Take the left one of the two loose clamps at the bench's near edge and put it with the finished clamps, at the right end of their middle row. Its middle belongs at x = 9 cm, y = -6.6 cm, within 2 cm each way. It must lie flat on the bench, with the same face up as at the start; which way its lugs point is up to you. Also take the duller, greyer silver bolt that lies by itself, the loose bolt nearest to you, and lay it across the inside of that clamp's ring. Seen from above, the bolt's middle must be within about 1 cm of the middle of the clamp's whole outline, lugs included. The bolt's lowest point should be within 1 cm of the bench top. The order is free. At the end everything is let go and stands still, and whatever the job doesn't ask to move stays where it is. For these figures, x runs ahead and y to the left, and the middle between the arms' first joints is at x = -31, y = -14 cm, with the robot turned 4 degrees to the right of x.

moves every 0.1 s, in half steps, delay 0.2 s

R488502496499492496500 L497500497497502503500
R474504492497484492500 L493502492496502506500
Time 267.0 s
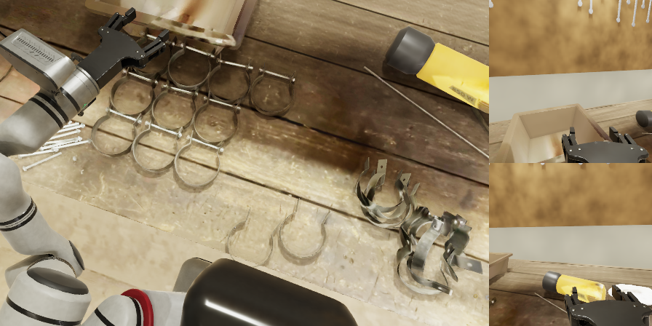C577 R612660292505529596600501494064e585671181 L460654347556525579582500442063e419673249

R460508485494476489500 L490500489493504509500
R453508481491470486500 L488502483490506512500
R448510480490466484494 L483500483488508515494
R448510480492466484494 L484502480488508515494
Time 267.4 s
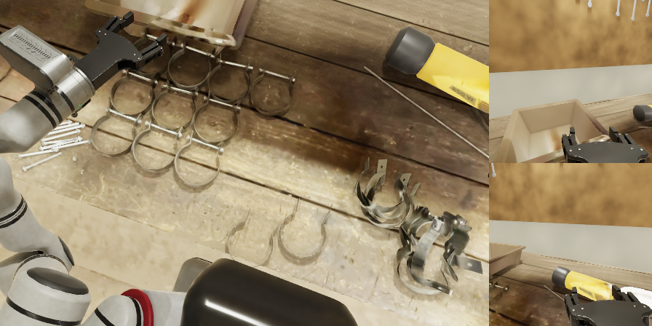C577 R604661289490533594599493513063e588668179 L458655345556534576580502440062e414669251

R446510479493466486494 L482502479489508517492
R444512480493466486500 L483504476487508517495
R444512482492466484500 L482504479486508516494
R444514482490466484500 L482504479486510516500
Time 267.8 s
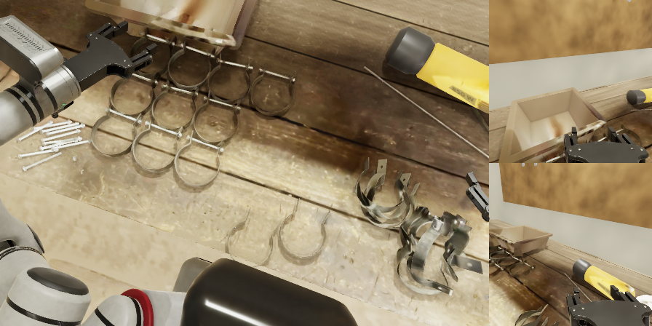C577 R592663285472540587591483537057e594663178 L454656340556547569576505435054e405662255

R444514480490464484495 L482506479487508517495
R446516479492464484495 L482506479487508517500
R446516479492466484495 L484508478486508516494
R446518479492466484500 L484508478486508516500
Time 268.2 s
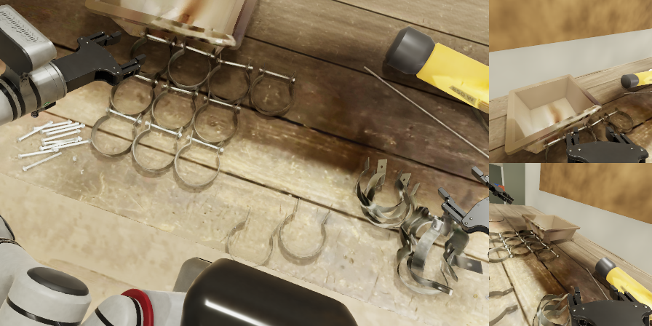C577 R582666281458548577579477557053e599660181 L451657336554558561572506431050e399654259

R446518479492466484500 L483510476486510516494
R448520480492466484500 L483510476485508516500
R448520480492464484494 L484510478485508518495
R448520480492466484494 L484510478487510517500
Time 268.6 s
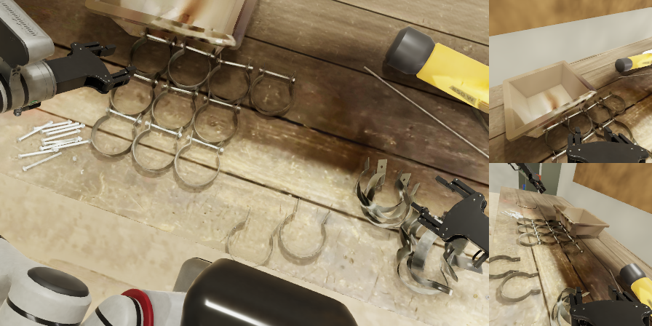C577 R571670277447557562560473576051e604656186 L447659332550569552567506426043e395646262

R446520481492466484494 L481512477486510516494
R446522479494464483500 L483512476486508516500
R448524480494464483500 L484512478486508516494
R450526480492466484500 L484512478486508516500e483452500
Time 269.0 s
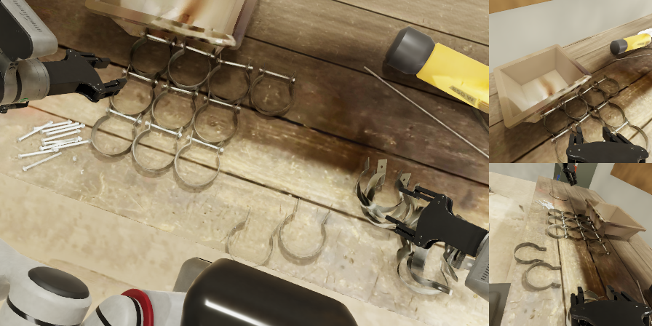C577 R558676272440568542533473590044e608652197 L443662326543581540561506421037e392636265

R450526480494466483495 L481514477486508516495e482450496
R448526480494464483495 L479516478486508516500
R446526481494464483495 L479516478485508516495
R447526483494466483500 L483516476485508518500
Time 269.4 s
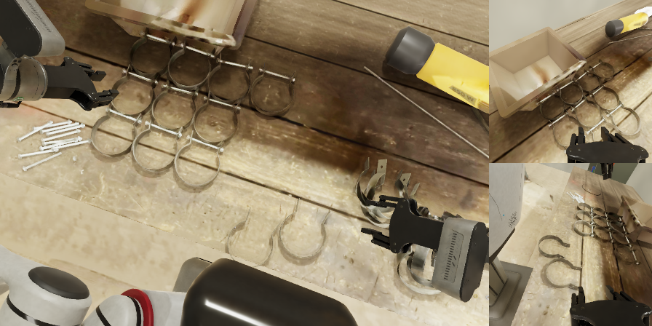C577 R549681268440575525510475596040e608650207 L440665323537587531557505418032e390629266

R449528482492466484500 L484516478487508517494e494456500
R446530481492464484500 L481516477486508516500e492456496
R446532481495464485495 L477518478486508516494
R446532481495464485495 L481518477486508516500
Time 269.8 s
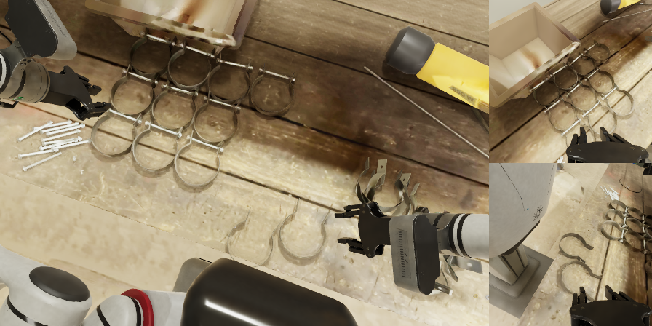C577 R538687264445583506483481597038e605647221 L436668318528594520551503414026e390623268

R446532481492466484494 L484518478486508516495
R447530483493466486500 L482518479486508516500e502464506
R467518491497478491500 L488512490493504509500e497464497
R471516491497482492500 L491508493494504506500
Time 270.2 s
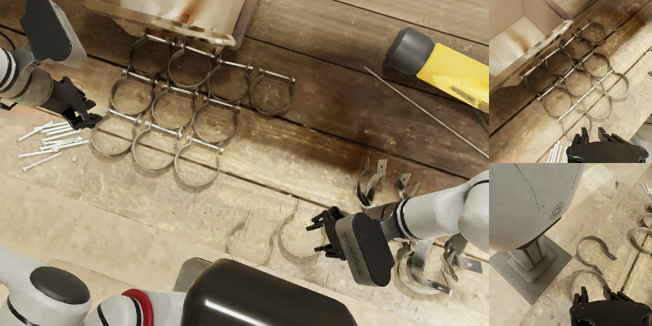C577 R527694260456589489457490590031e596646236 L432673313518598508546499411021e391618270

R473520489497482491500 L489510487493504509500
R470520487495480493500 L490510489493504509500
R478514493498484494500 L491508493496504506500
R483512493498488494500 L494506494498502505494e499478496
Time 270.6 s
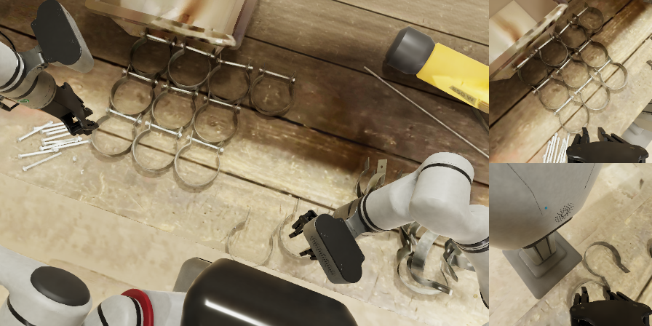C577 R522697258462591482447494584031e590645242 L430675311513599504544497410021e391614270

R485510493498490494500 L495506493498502505494e499474496
R487510494498492494500 L494504496497502503500
R488508496499492496500 L496504495497502503500
R488508496499492496500 L497502497
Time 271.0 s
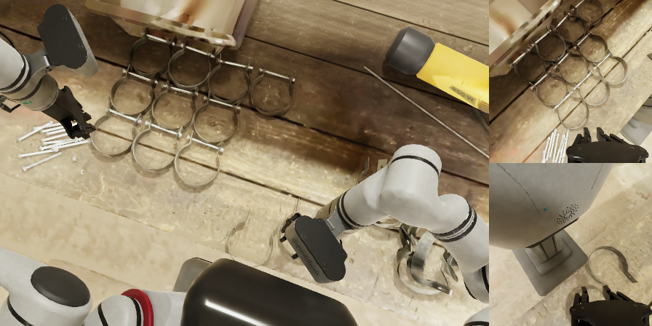C577 R519700257467592478440498580031e585644246 L429676310510599501542497409016e391612270

R488510496499492496500 L496504495497502503500
R490508497499492496500 L494504496
R495504498 Le502486499
Le499486498
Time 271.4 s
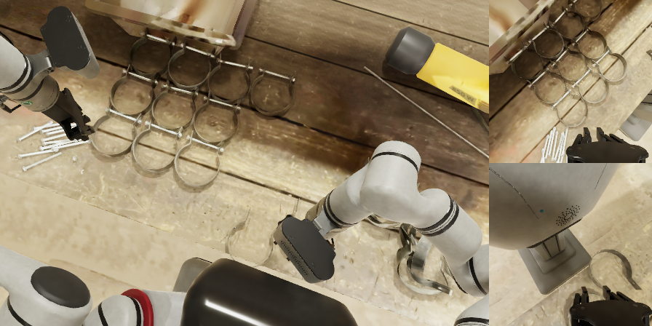C577 R517701256470592476437500577031e582644248 L429676309509600500542496409016e392611270

hold
hold
hold
R480506486500494500500
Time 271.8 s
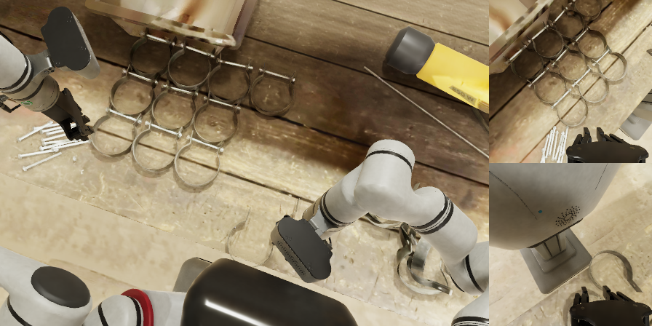C577 R517701256470592475436500577031e580644249 L429676309508600500542496409016e391610270

R457514471502488499500
R455528470502486499500
R464538477502490499500
R481540490
R490538497
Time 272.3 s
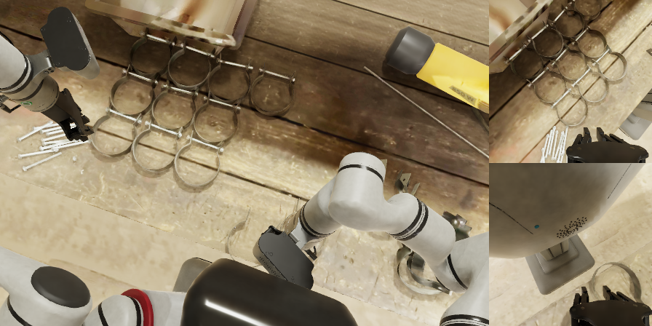C577 R509708251474593474430500571031e576647249 L429676309508600500542496409016e391610270

R498522501498500501470
R497506499498500501470
R498500501501500502483
hold
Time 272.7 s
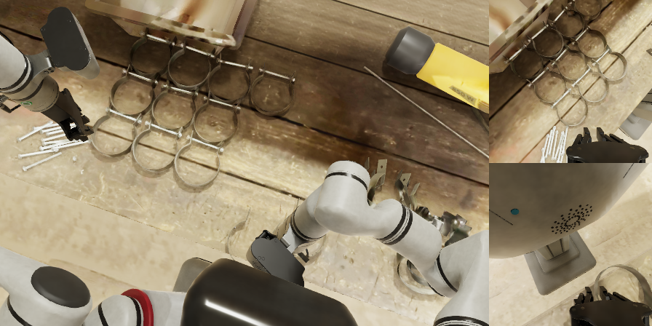C577 R509712251474593473430500571004e574650248 L429676309508600500542496409016e391610270

hold
hold
R499476503
R499456504
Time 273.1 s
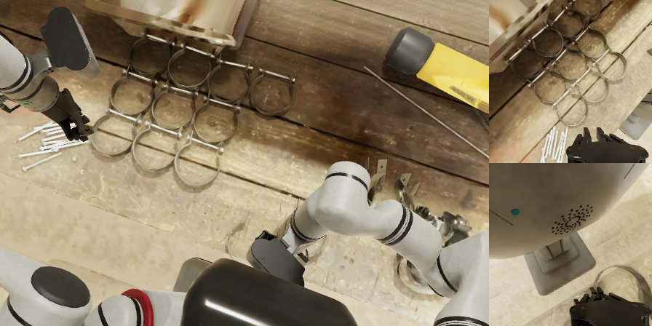C577 R509712251473593474430500571004e574649249 L429676309508600500542496409016e391610270

R499454520
R501462533e492458524
R501478525e497470516
R499490509
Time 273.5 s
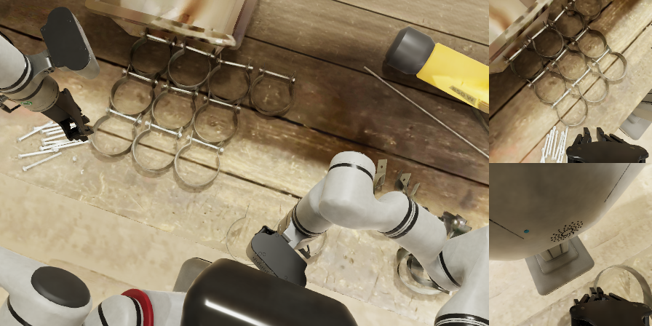C577 R509704254473593473430500571004e574645251 L429676309508600500542496409016e391610270

hold
hold
hold
R499498515500508500497
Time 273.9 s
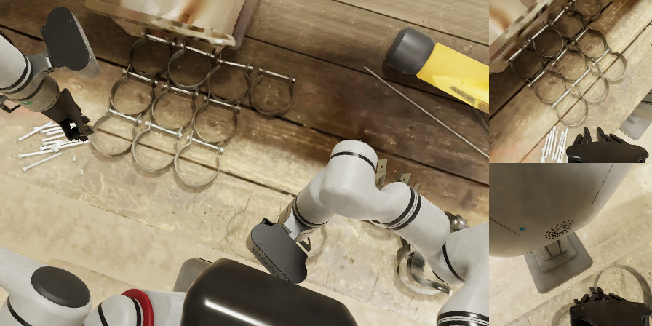C577 R508702255473593474430500571004e573642252 L429676309508600500542496409016e391610270

R498496530500516500497
R498494552500524500497
R497492563500530500497
R498490571502534499497
R497490573500534500497
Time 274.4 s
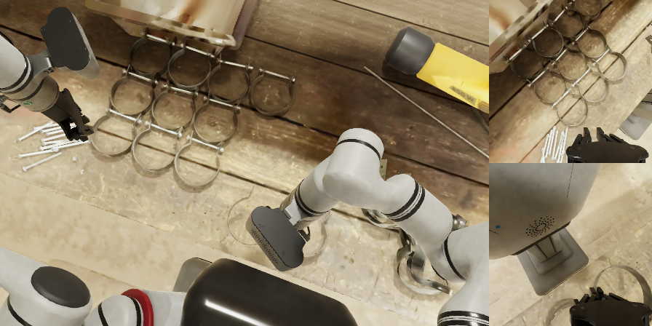C577 R508701264469593478442500581004e573641253 L429676309508600500542496409016e391610270

R498494547500522500497
R498498547502522499497
R497498561500530500497 Le502488499
R497498550502522499497 Le502488499
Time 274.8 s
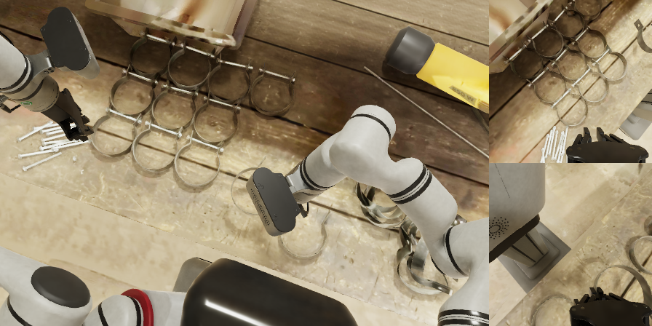C577 R508700275466593484459501591004e572638255 L429676309508600500542496409016e391610270

R498500547502520499497
R497502561500530500497
R495502546501522502497
R495502544501520502497
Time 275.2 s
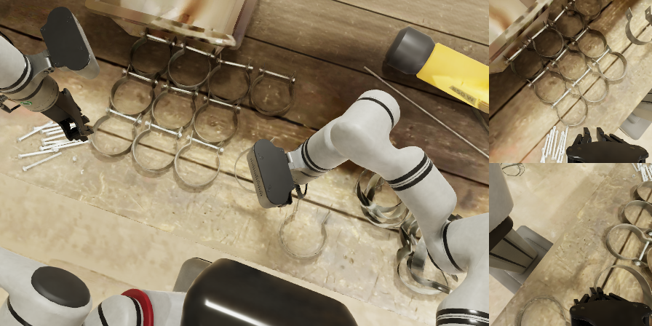C577 R507700289464593492479500598004e570636256 L428676309508600500542496409016e391609270

R496506559500530500497
R495504546502522499497
R494512536500516500497
R495522544498522501497
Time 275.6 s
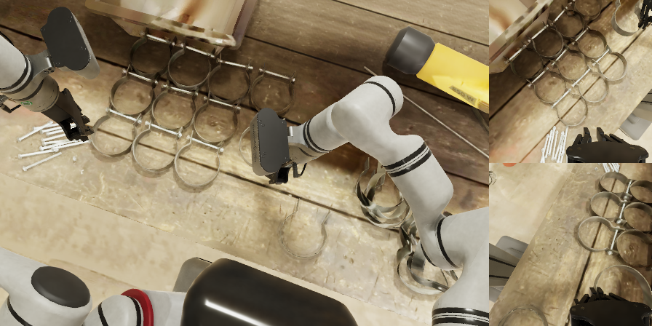C577 R507701297463593498494499600004e567635257 L429676309508600500542496409016e391609270

R495534534500516500497
R493540511
R497540499
R500534500
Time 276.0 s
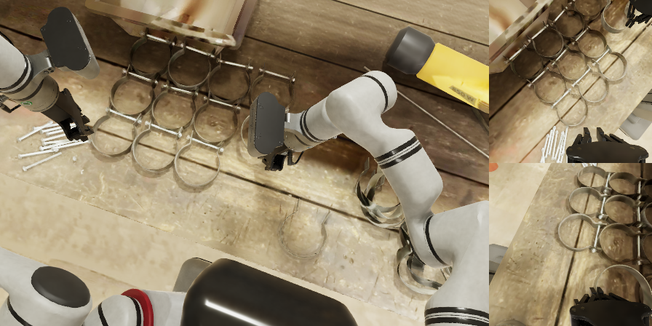C577 R506707304462593501504500600004e564635257 L429676309508600500542496409016e391608270

R499518498500500500517
R499508498500500500517
R499502498500500500513
hold
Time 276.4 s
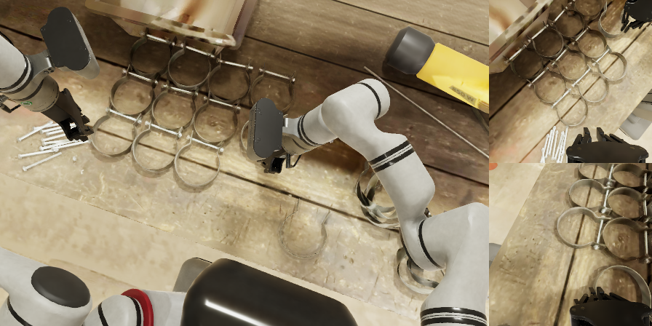C577 R506711304462593502504500600017e564637257 L429676309508600500542496409016e391608270

R501480497
R502458499
R520444497 L479510495
R541444489 L459520492
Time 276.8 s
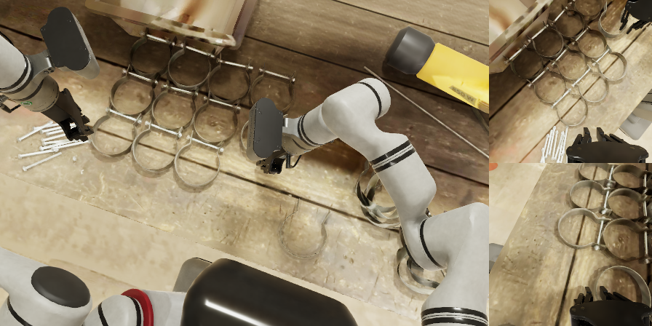C577 R507705303462593501504500600019e566636257 L428677309509600500541496409016e390609268

R542464491 L461518491
R545480490 L459522492
R552486485 L447530489
R565486485 L435536485
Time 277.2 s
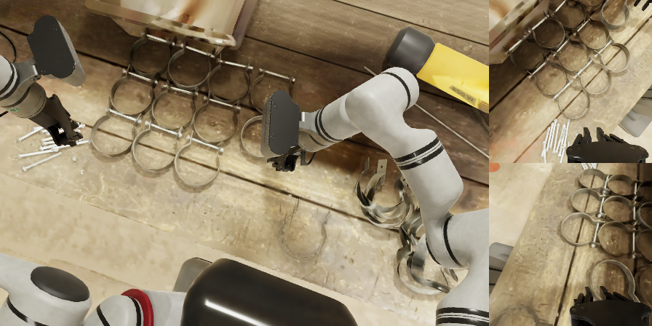C577 R513699301462593501503500600019e572633256 L421680307509600500540496409016e388610264

R545490490 L456524490
R543490489 L461526491
R550486484 L450534491
R563486486 L437542485
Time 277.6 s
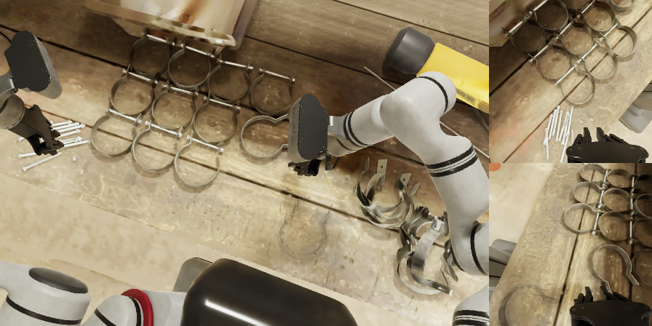C577 R523696299462593501504500600019e579633253 L411686305509600500540496409016e385613257

R545490490 L458528490
R545490488 L461528491
R550488484 L452534492
R557488486 L448538487
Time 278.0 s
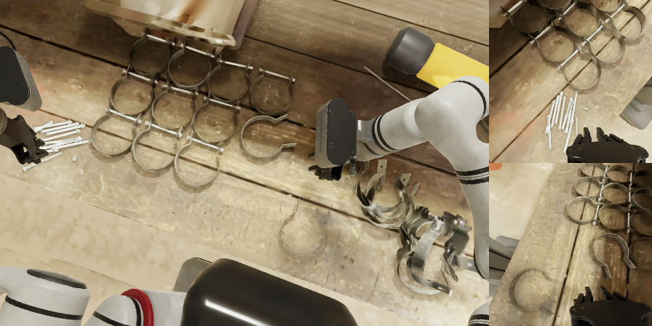C577 R533694296462593501503500600019e586633250 L401692303509600500540496409016e383616252

R545488488 L461532491
R535490490 L469528492498500501500
R529494492 L474522492
R523496494 L479518495
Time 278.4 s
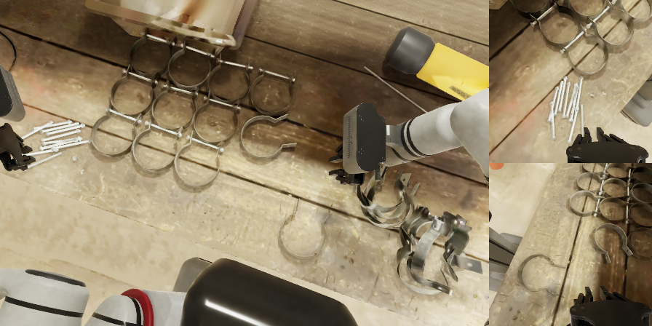C577 R542692294462593502504500600019e591632247 L392699301508600499541496409016e383618250

R519496493 L483516495
R515496495 L488514496
R515496495 L488512496
R513496495 L489510498
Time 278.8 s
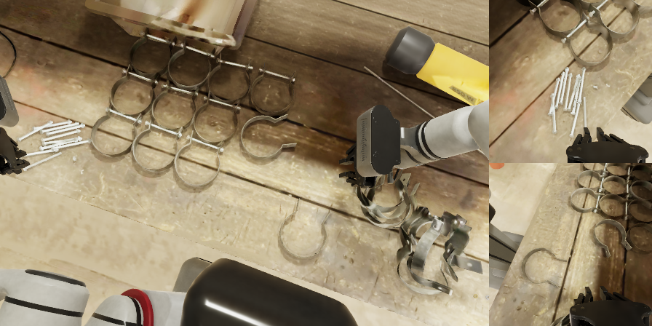C577 R546691293463593502504500600019e594632245 L388702300508600499541496409016e382620249

R513498495 L489512498
R513498495 L489512498
R509498497 L493508498
R504498499 L497504499
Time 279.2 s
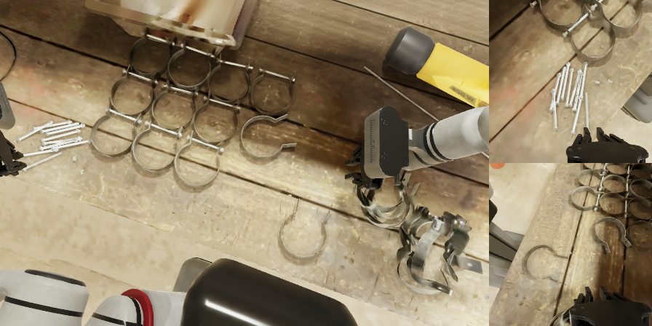C577 R548690292463593502504500600019e595631245 L386704300508600499541496409016e382621249

hold
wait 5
L514512503502498506500
L529526509502496510500
L533534509502498510500
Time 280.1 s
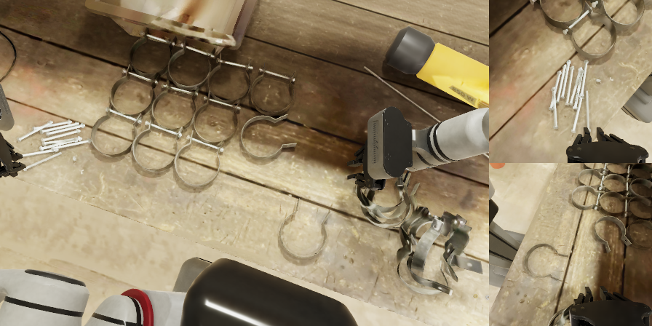C577 R549690292463593501504500600019e595631244 L387706300505600499543497410016e383622249

L527534511502498510500
L515530507
L508524505
L501514502500502500495
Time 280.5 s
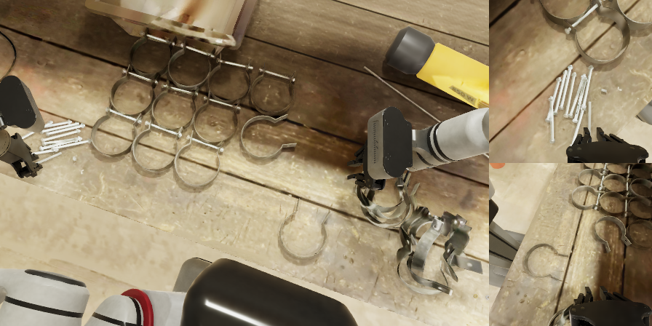C577 R549690292463593501504500600019e595631244 L391712301500600500544500410016e383625249

L503508501500502500495
L501506502500500500486
L501506504500500500488
L501502502
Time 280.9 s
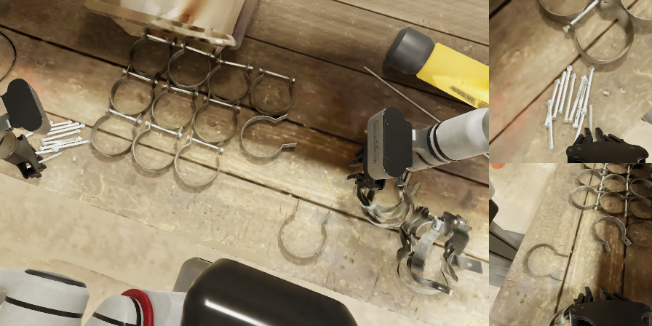C577 R549690292463593501504500600019e595631244 L391714301500600500544500410005e383627250

hold
L503484501
L503468503
L517454505
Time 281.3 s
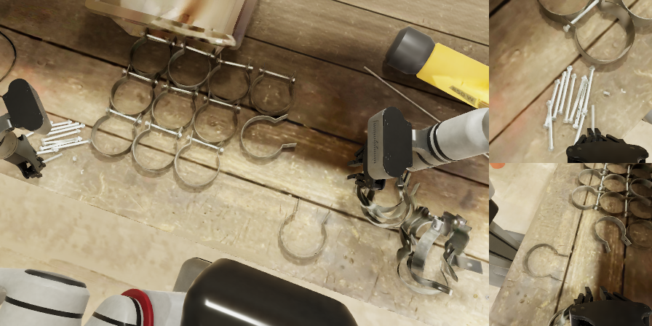C577 R549690292463593501504500600019e595631244 L391713301500600499544500410004e383625250

L532452506
L539460507
L532468507
L518482504
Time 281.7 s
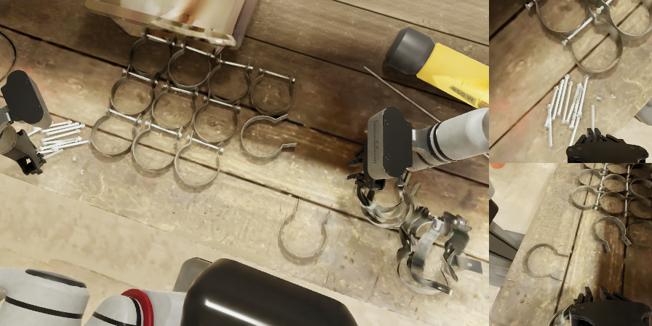C577 R549690292463593501504500600019e595631244 L396705302500600500544500410004e383623251

L508490504
L500496500
L501496502
L501496502
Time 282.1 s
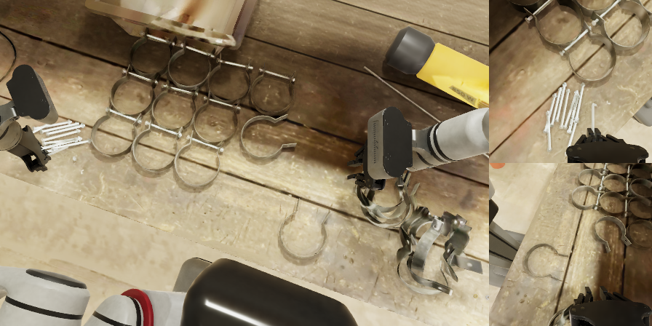C577 R549690292463593501504500600019e595631244 L398703302500600500544500410004e384621253

L501496502
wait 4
L527498503
L553498506
L569498507
L572498506
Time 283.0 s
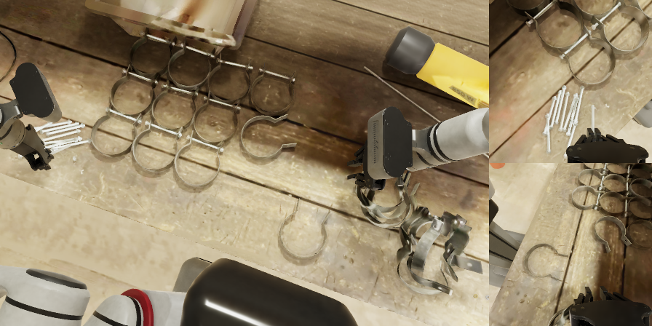C577 R549690292463593501504500600019e595631244 L405702303500600500545500411004e385622256

L573498508
L544500505
L544500505
L559500504
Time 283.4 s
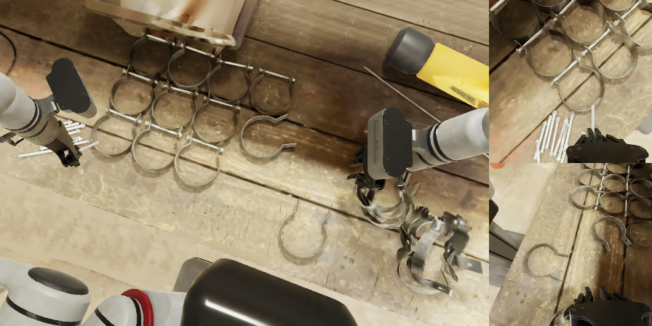C577 R549690292463593501504500600019e595631244 L417702305500600500544500410004e388623263

L576498511
L547500506
L547500506
L559500504
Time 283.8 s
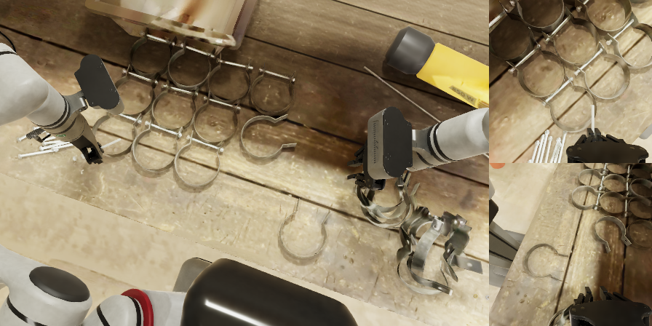C577 R549690292463593501504500600019e595631244 L428701306500600500544500410004e392625270

L577498508
L549498506
L549500506
L559502504e544522539
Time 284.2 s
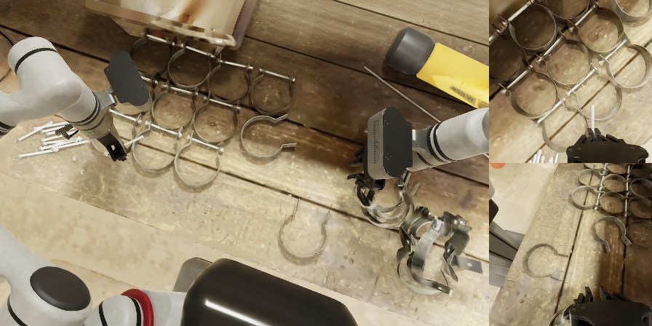C577 R549690292463593501504500600019e595631244 L440701307500600500544500410004e399627279

L577500508e555524546
L548500504
L546500505
L558502507
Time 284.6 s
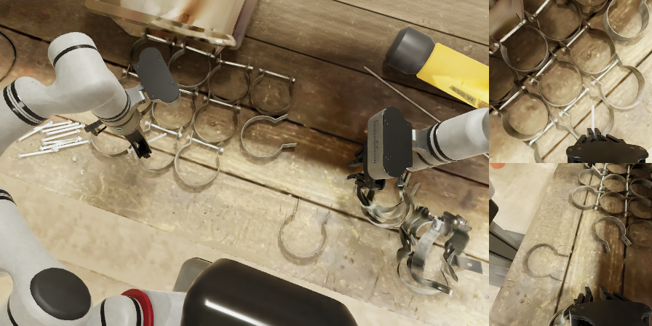C577 R549690292463593501504500600019e595631244 L451700308500600500544500410004e407629285

L577502508
L548502504
L548502504
L560504506
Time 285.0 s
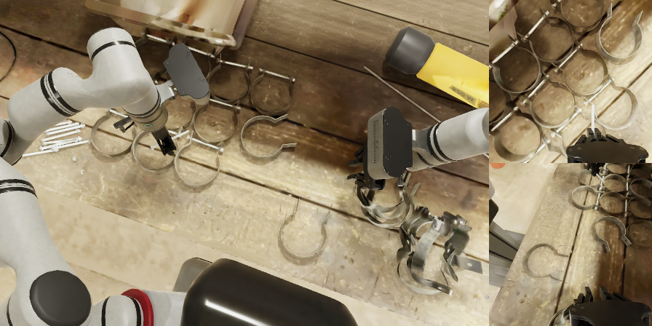C577 R549690292463593501504500600019e595631244 L462700309500600500544500410004e416630291

L577502506
L548502504
L548502504
L560504506
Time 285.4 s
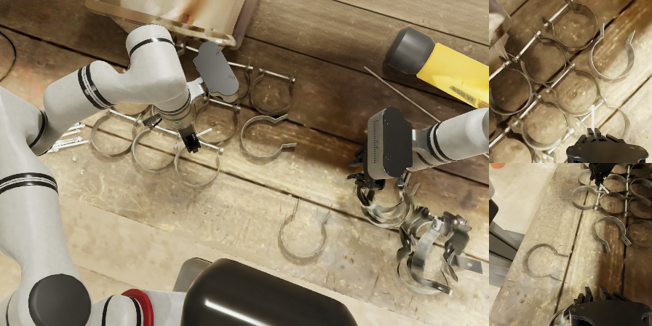C577 R549690292463593501504500600019e595631244 L474701311500600500544500410004e428631295

L577504506
L548504504
L548504504
L560506508
